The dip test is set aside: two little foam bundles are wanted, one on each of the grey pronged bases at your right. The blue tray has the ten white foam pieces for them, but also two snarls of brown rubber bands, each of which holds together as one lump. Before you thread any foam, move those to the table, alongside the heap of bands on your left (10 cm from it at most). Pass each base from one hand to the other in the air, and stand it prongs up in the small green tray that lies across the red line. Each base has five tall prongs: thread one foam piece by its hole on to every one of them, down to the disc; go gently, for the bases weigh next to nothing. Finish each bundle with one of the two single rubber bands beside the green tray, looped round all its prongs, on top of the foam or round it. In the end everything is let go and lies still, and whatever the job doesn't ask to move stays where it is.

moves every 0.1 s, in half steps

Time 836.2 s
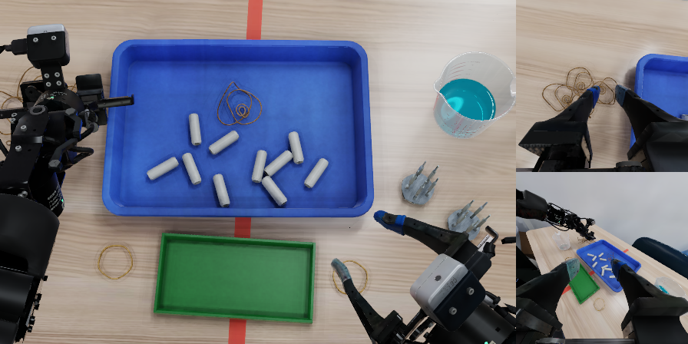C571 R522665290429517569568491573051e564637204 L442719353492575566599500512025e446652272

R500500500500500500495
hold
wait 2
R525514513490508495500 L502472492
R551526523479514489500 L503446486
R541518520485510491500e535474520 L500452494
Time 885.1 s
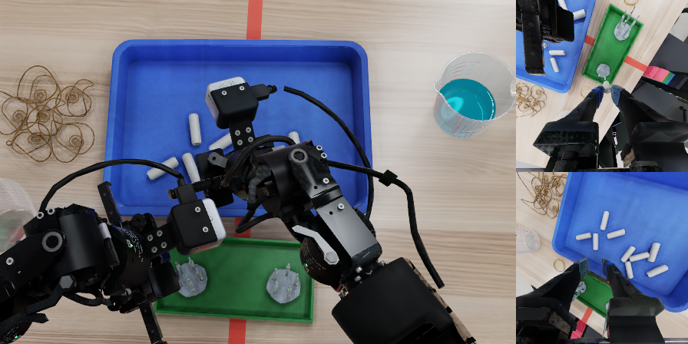C571 R488707320461586534589525538020e538656257 L478696288528595512537500407012e419651251

R502500504
hold
hold
hold
L504500502
L508502504
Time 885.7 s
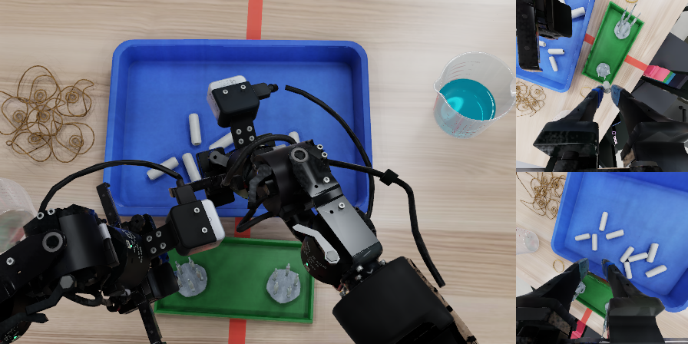C571 R488707320461586535589525538020e538656257 L478696288528595511538500407012e419650251

L506504504
L506506504
L504504502e495492510
L504500502e495492510
L500498504
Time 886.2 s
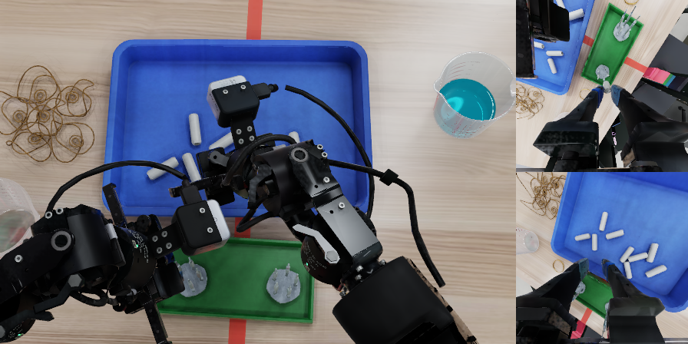C571 R488707320461586535589525538020e538656257 L479697288528595511538499407012e419650252

hold
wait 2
L502496504
L506494508
L506498506
L506504502
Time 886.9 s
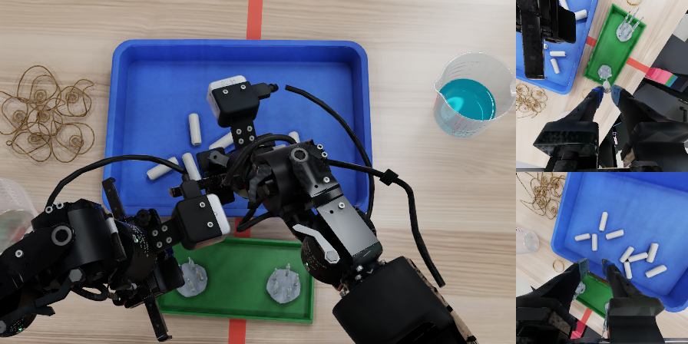C571 R488707320461586535589525538020e538656257 L479697289527596511538500407012e419650253

L504506498e496494508
L504502498e494494508
hold
hold
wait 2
L496496500
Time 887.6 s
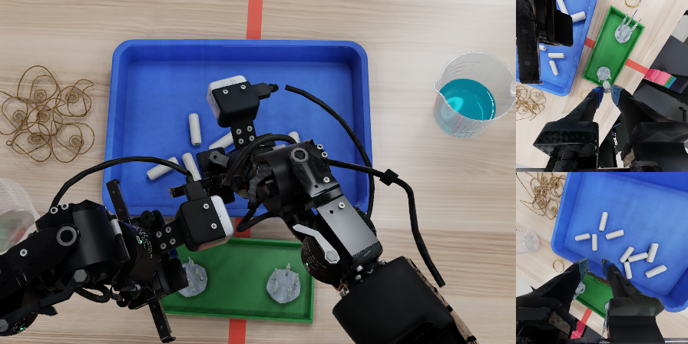C571 R488707320461586535589525538020e538656257 L480697289528595511537500407012e419650254

L492492500
L494498502
L500502502
hold
Le494494504
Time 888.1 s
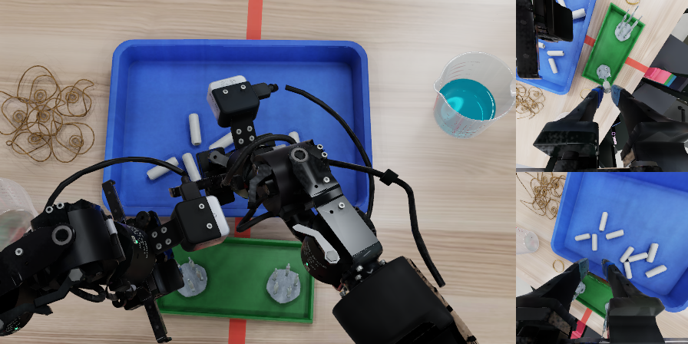C571 R488707320461586535589525538020e538656257 L479697289528595511538499407012e418649254

Le494494506
hold
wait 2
L502500498
L504500500
L504502500
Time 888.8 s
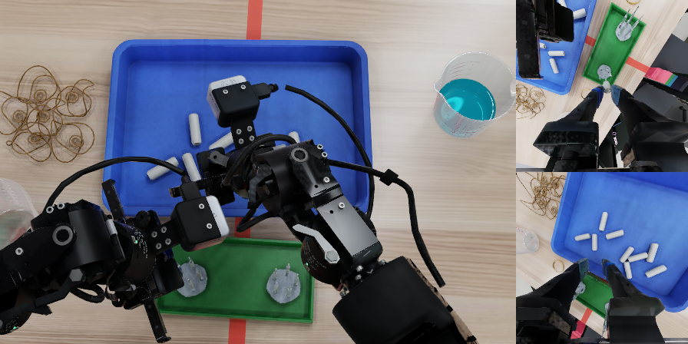C571 R488707320461586535589525538020e538656257 L479698289528595511538500407012e418648255

L502506500
L500508500
L500508498
L500508500e496494506
L500508498e496492508
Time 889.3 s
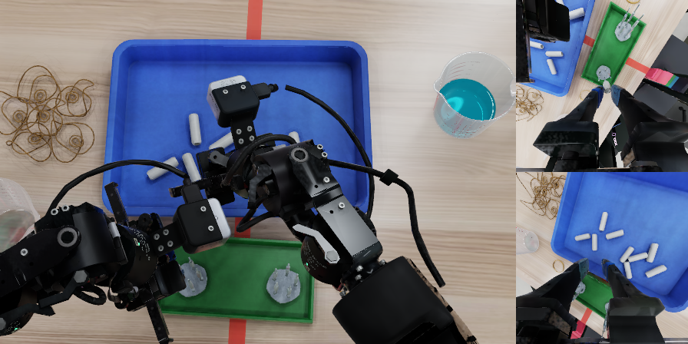C571 R488707320461586535589525538020e538656257 L479699289528595511538499407012e418648255

L500508502
L498508500
L500510500
L502510500
L500514498
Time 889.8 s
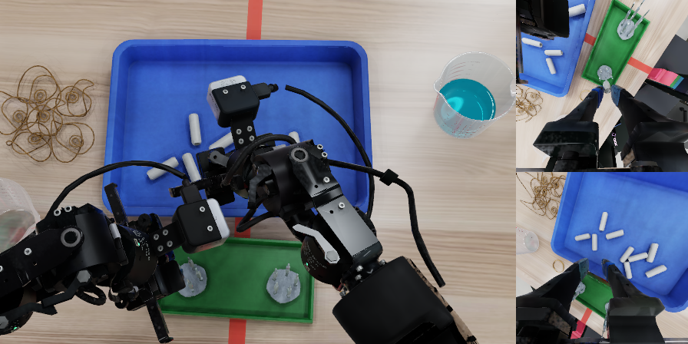C571 R488707320461586535589525538020e538656257 L479701289528595511538500408012e418648256

L500514498
L500516496
L502516496
L504516496
L504516498
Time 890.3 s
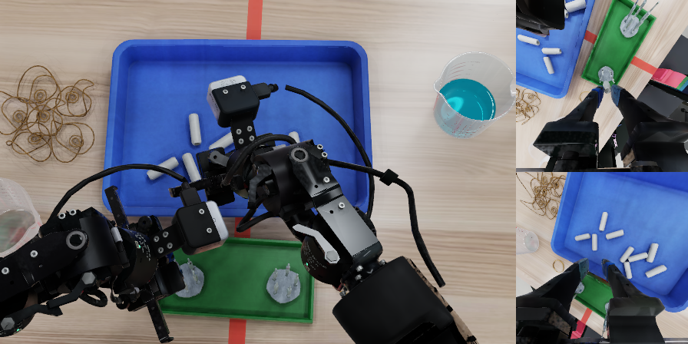C571 R488707320461586535589525538020e538656257 L478705290528595512539500408012e418648255

L502510498
L502504496
L502502496
L504502496
L502502496
L502502496
hold
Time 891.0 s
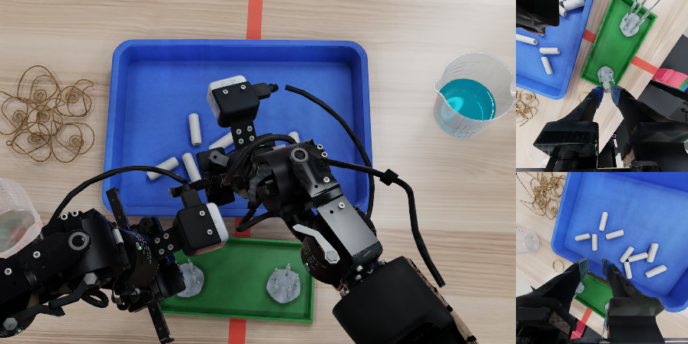C571 R488707320461586535589525538020e538656257 L478706289527595511538500408012e418649255

hold
hold
L502500500500500500514
L502500500500500500509
hold
hold
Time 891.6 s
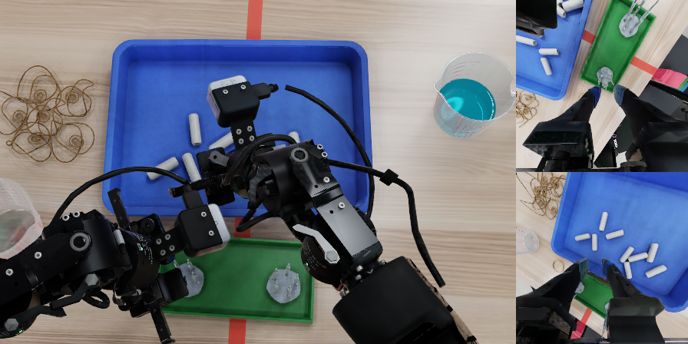C571 R488707320461586535589525538020e538656257 L479706289528595511538500408022e418649255

hold
hold
L500484500
L500468500
L496446502489494491500
L484434507479484483500
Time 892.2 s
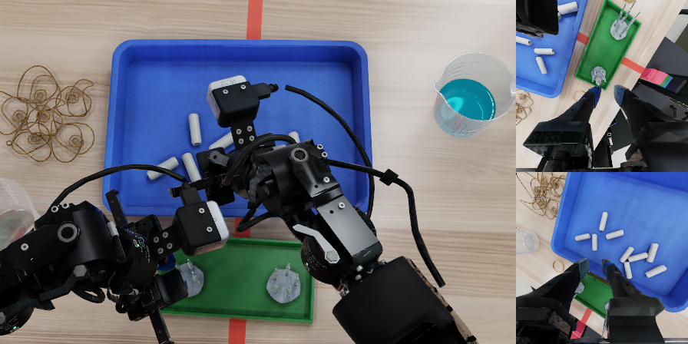C571 R488707320461586535589525538020e538656257 L480701286530595505539493408022e418648256

R482522501 L475438516481482485500
R464546502 L475448512483486487500
R456552499 L476456507485488489500
R472542502 L488448505483486489500
R488536505 L500438502477484485500
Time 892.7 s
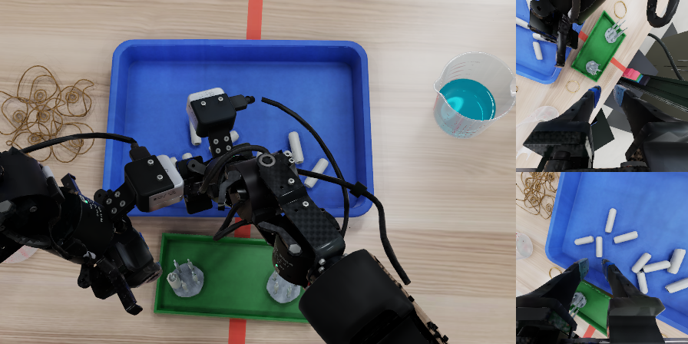C571 R482717321462585535589525537020e530656260 L475686287544589490549467420022e412642256

R498520504e497492516 L522448505479482483500e497486520
R498506500e507492512 L532468506483484487500e507496524
L534482500483490491500
R506500502 L522488501492494494500
R504502500 L518492501494494494500
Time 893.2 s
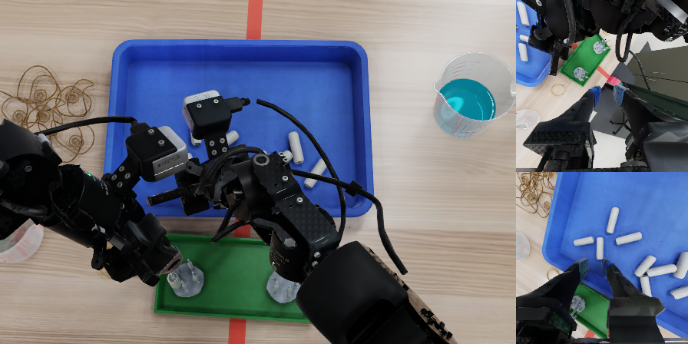C571 R481718321461586534589525538020e530655262 L481680287553584484554453431022e414642260

L520492501492494494500
L522492501492494494500
L518494501494496494500
Re509494509 L516494499494496494500
Re511494509 L516494501494494496500
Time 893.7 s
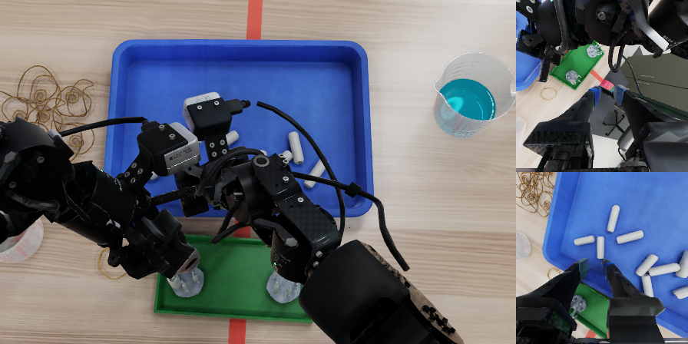C571 R480719321461586534589525538020e531655262 L486679287557580481555446436022e416643261

R504498504 L516494501494496496500
L514494501494496496500
L508496502
hold
hold
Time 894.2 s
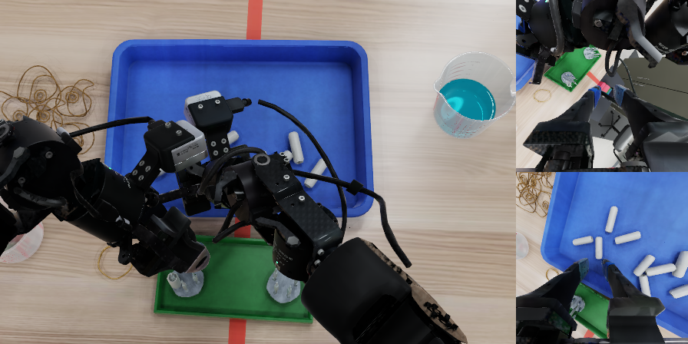C571 R481719321461586534589525538020e531654263 L488679287558579480556443439022e417644261

hold
hold
R498504504
R498510508
R498514506
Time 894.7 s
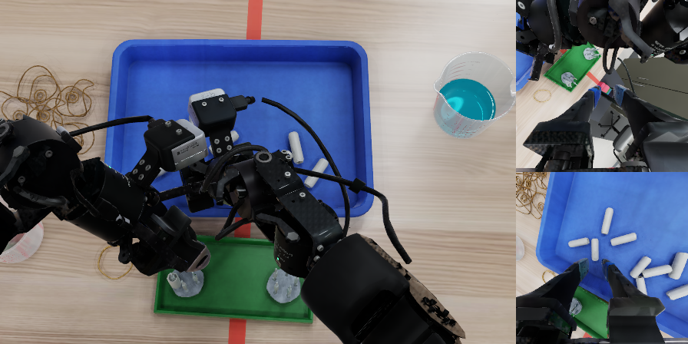C571 R482720323462586535590524537020e530654264 L488678287559578480556443440022e417644262

R492508502
R494510502
R492512502
R492514500
R492514498
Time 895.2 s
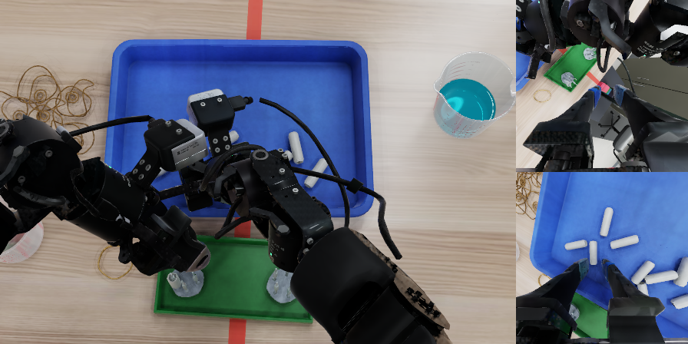C571 R481723324462586535590524537020e527653265 L488678287559578480556443440022e417644262

R492512498
R494506498
R496502498
hold
R498502496
R496500496
R496500496
R498502496
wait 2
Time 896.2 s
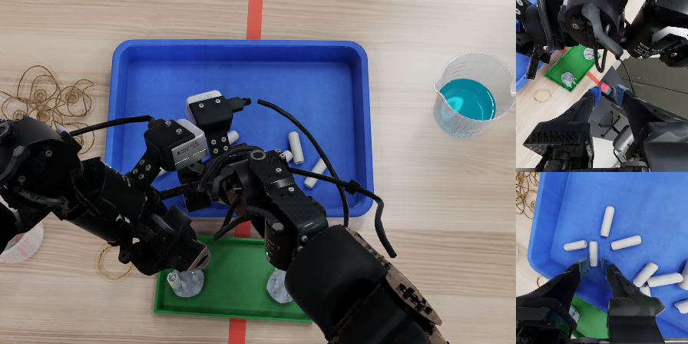C571 R481724324462586535589524538020e526652266 L488678287559578480556443440022e417644262

R498500498500500500488
R498500500500500500488
R500500500500502500495
hold
hold
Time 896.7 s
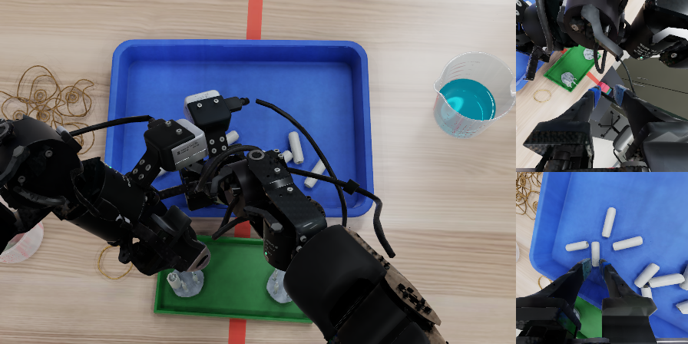C571 R480723324462585535589525538012e526652266 L488678287559578480556443440022e417644262

hold
R504482496
R507464492
R513452489516496505500
R515448485531494510500
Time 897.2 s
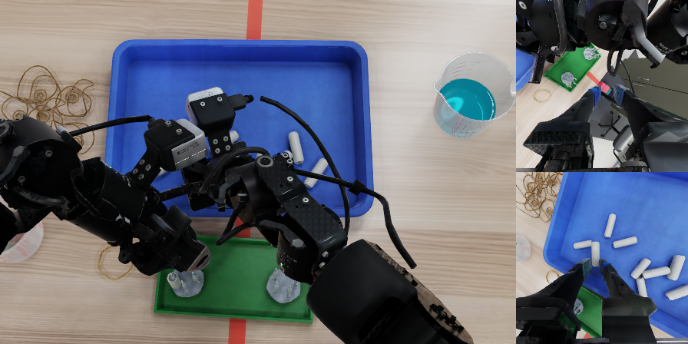C571 R481717323460583538589524539012e532654262 L488678287559578480556443440022e417644262

R522456475535492512500
R522458473537490514500
R526462470537492512500
R528464466537492512500
R526468464533490512500 L508498528
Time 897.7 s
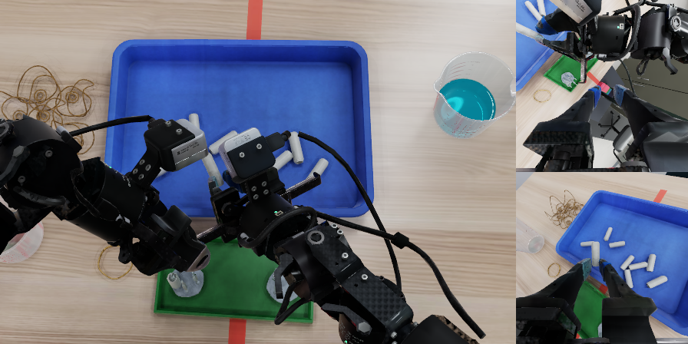C571 R489706316449559562583518552012e550657247 L488678288558579479556443440022e418644263

R528474466531492510500 L516494557
R519482477523494509500 L515492553
R518484475521494509500 L515498551
R524478474527494508500 L520502559
R522488475520496505500 L517500551
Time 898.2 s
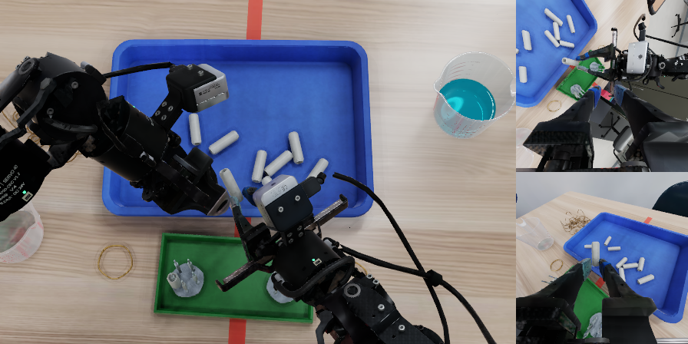C571 R495700310441539571580511560011e557654238 L493677302559578480555442440022e426644272

R521488477518494507500 L518514535
R519484479521494509500 L519528523
R525494478518496503500 L523528517
R517496483512496503500 L517520515
R513496485512498503500 L508514507
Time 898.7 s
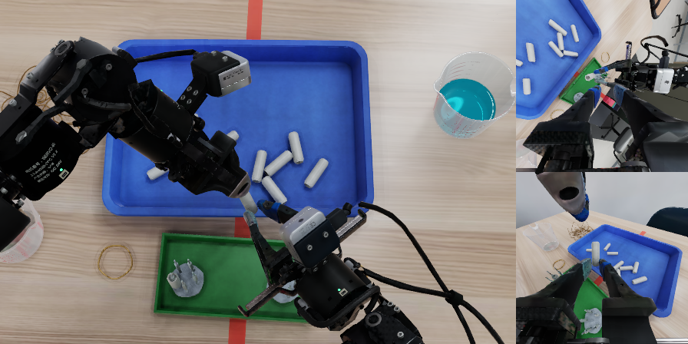C571 R498697306437523574577506564011e560652234 L497682306559578479556442441022e432645275

R513496485512498503500 L504510502
R513498485510496501500 L502508498
R515498489508498502500 L502508496
R513496489508498504500 L502508496
R511496487508496502500 L504508494
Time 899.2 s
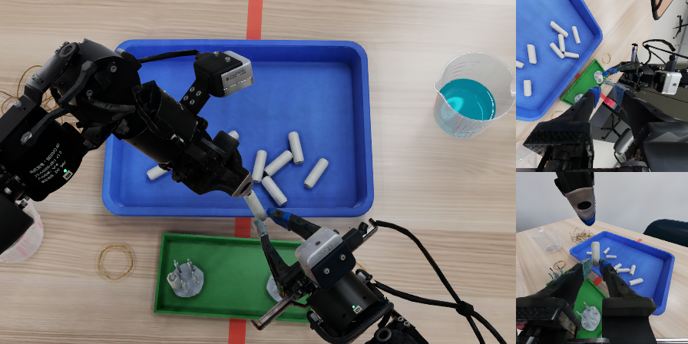C571 R501695303435514575576502565011e561652233 L498683307559578480556443440022e433645275

R511498489508498502500 L504508494
R507500492 L502506496
R502504496 L500504496e506510494
L500504498e506508494
hold
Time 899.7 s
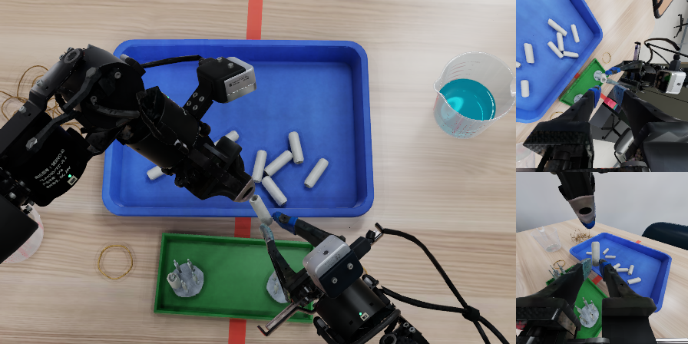C571 R502695302435512575575500566011e561652232 L498684306558578479556443440022e434646275

hold
hold
L506512502
L514520501498502500500
L514524501
L510520503
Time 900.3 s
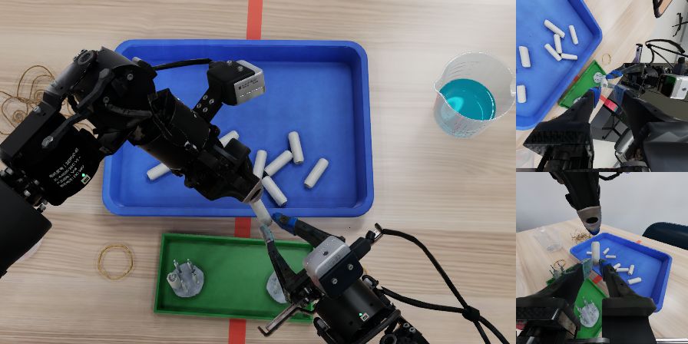C571 R502695302435512575575500566011e561652232 L501687306559578478555442440022e436647275

L506514502498500500500
L504512498
L504514496
L506514494
L505516490
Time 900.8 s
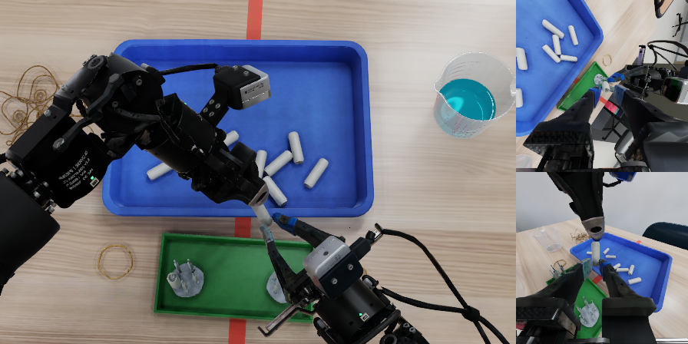C571 R502695302434512575575500566011e561652232 L502689306559578478555442440022e438648275

L502512494
L500506496
hold
hold
hold
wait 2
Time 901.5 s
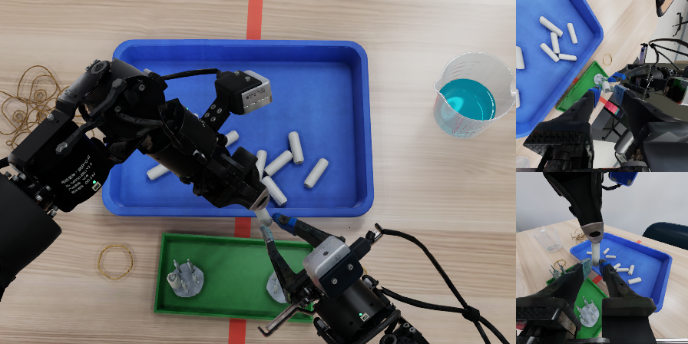C571 R502695302434512575575500566011e561652232 L502691305559578478555441440022e438648274

L500500500500500502487
L500500500500502500487
L500500500500502500494
hold
hold
hold
L502500500500500500505
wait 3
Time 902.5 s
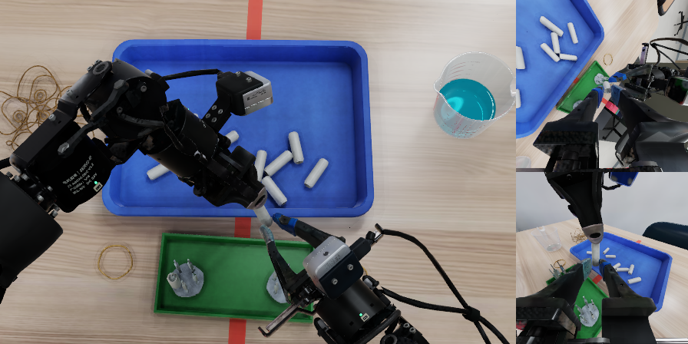C571 R502695302434512575575500566011e561652232 L502691305558578478555442440012e438648275

R500500500500500500508
R500500500500500500508
R500500500500500500505
hold
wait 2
R509498489 L492490506
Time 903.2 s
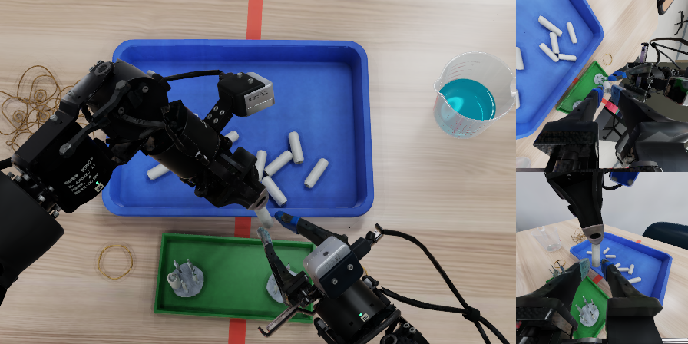C571 R502695302434512575575500566018e561652232 L502691305558578477555442440012e438648275

R519496479 L489480511
R527500476486508499500 L475468510514508507500
R527502482472518500500 L460458508527514514500
R524504499468520500500 L451466491531518518500
R523506509468520500500 L448480475533518516500
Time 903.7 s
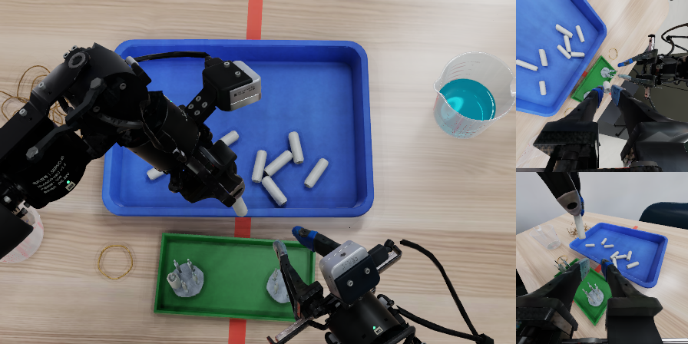C571 R508695298442526577581513557018e566647228 L494683305549586486552458426012e431645274

R523506519470522500500 L448496461531520518500
R519510519470522500500 L451506453529520518500e436476474
R515512521468520500500 L455514453529520516500e440472474
R514510525468520500500 L451524455529520518500
R512506531472522500500 L468536462529520516500
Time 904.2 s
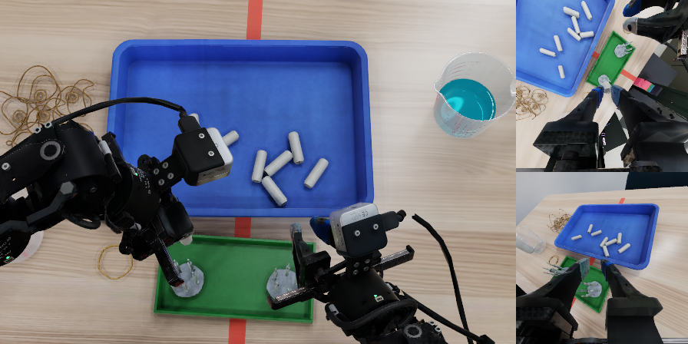C571 R512699302456548576590525537018e567647228 L483686297535594502545486412012e418641268

R508504530472522500500 L476550463527520518500
R506506528470520502500 L488548475515512509500
R506506530470520502500 L497542486
R506508532470522500500 L498524498
R504508530470522502500 L496510500
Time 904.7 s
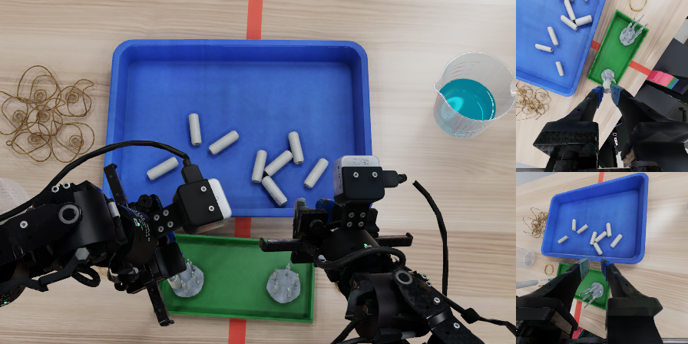C571 R514702309470570565595531509018e562651235 L479696292528595511538500407012e416642263

R506510528470522502500
R510514527470522500500e466520536
R506514528468522500500e460520538
R506514528468522500500
R506514528470522500500
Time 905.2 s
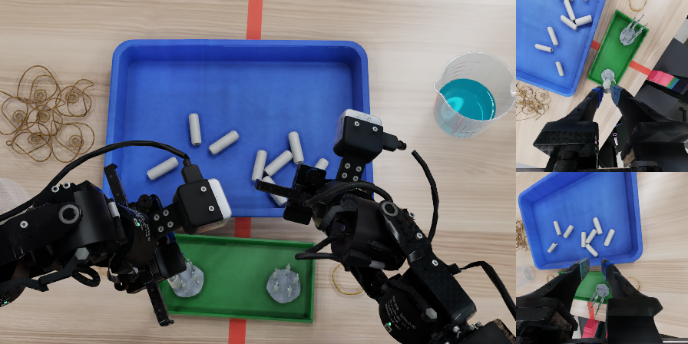C571 R516706315481586547594530482018e554654245 L479696292528595511538500407012e416642263

R506516526470522500500
R503520522468522502500
R503520520466522500500e449504547
R503524518466522500500e434506542
R497524516468524504500
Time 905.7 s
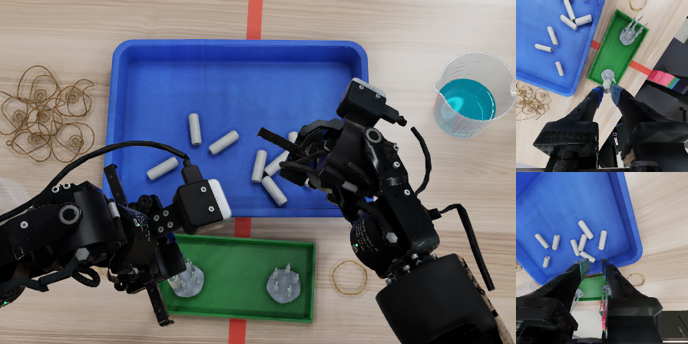C571 R517711320488596526589522460018e544655257 L479696292528595511538500407012e416642263

R501524510468522502500
R500522506472518500500
R498516502478514501500
R500514500488508501500
R498514500
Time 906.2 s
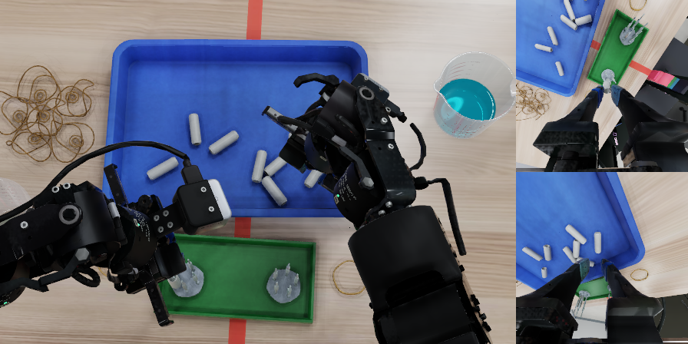C571 R517716321490599507583512445018e536651266 L479696292528595511538500407012e416642263

R494514498
R494514500
R496510502
R498506500
R498500502
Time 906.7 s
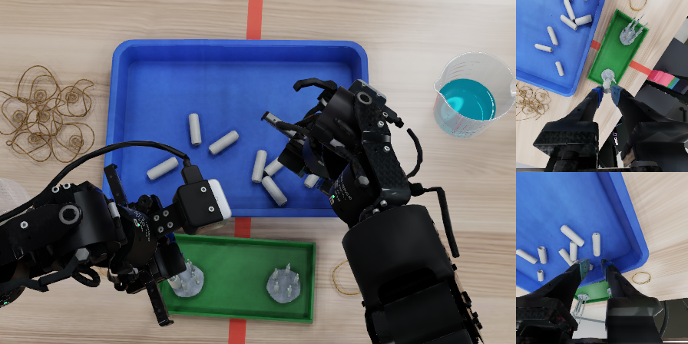C571 R517719321490599506583512445018e534651267 L479696292528595511538500407012e416642263

R496498502
R496498502
R496498502
R496498502
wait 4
R502508504 L498500500
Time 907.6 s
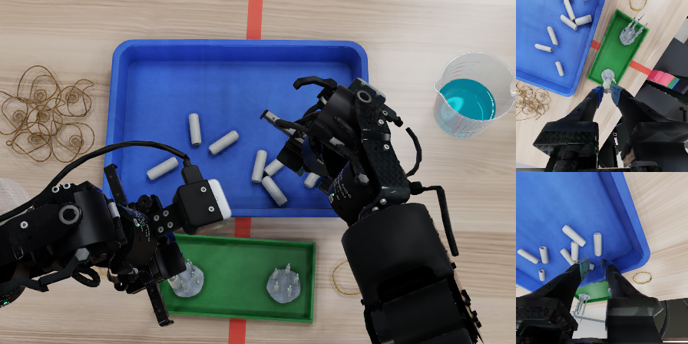C571 R516719321490599507583512445018e534651267 L479696292528595511538500407012e416642263

R504514508
R506514506
R504512502 L498502500
R502514500 L498504500
R498516500 L498504500
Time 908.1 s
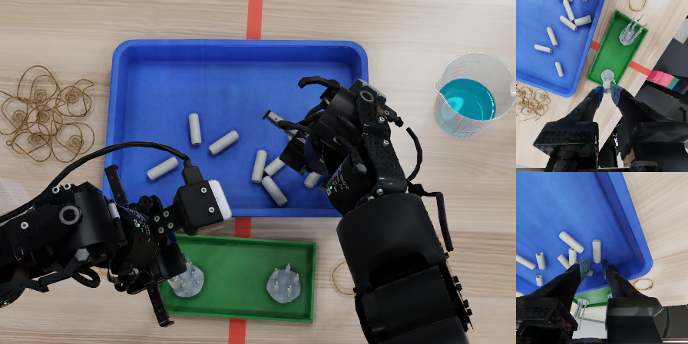C571 R517723322490599507583512445018e532649270 L480696292529595511537500407012e416642263

R498516500 L500504500
R500510498
R502504498
hold
hold
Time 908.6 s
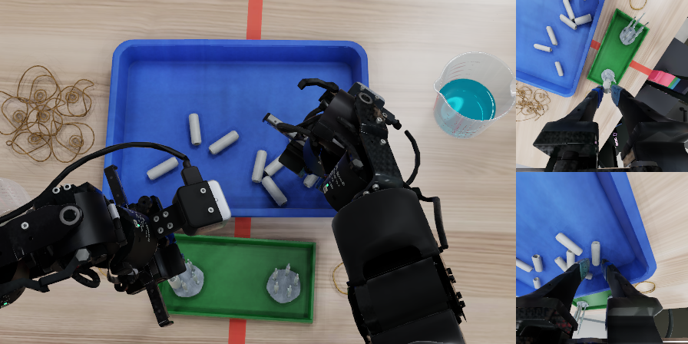C571 R517724322490599506583512445018e530648271 L479697292529595511538500407012e416642263

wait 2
L498500500
L496500502
L498502500
L498506500
L498508500
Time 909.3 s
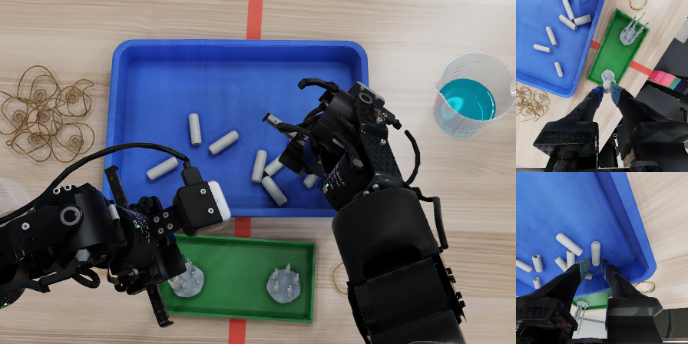C571 R517724322490599507582512445018e530648271 L479698292529595511537500407012e416642263

L498508500
L500508500
L500508500
L500508500
L500508500
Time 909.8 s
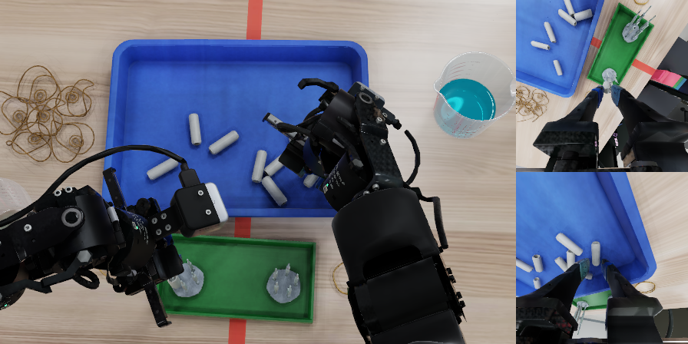C571 R517724322490599507582512445018e530648271 L478700293528595512538500407012e416643262

L502508498
L502510498
L504512498
L502514500
L502510498
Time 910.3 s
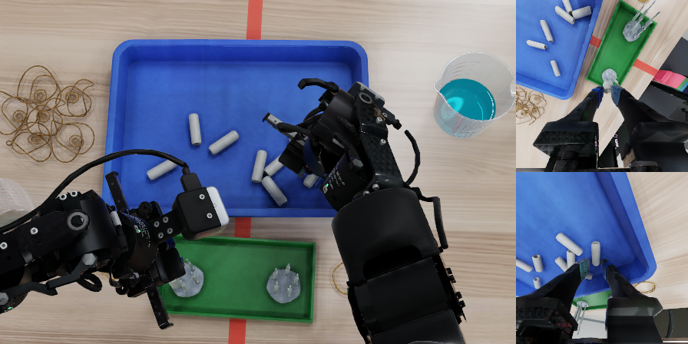C571 R517724322490599507582512445018e530648271 L478702293528595512538500407012e417643262

L502510498e506512492
L504512500e507514492
L504508500
L500508502
L500510504
